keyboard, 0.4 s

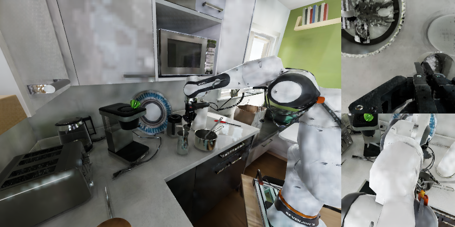R 141 383 782, 0 100 -7, -79 -4 -61, 7. Camera 564, 0 35 94, 100 0 0

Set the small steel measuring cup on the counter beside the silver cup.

> f1 x6
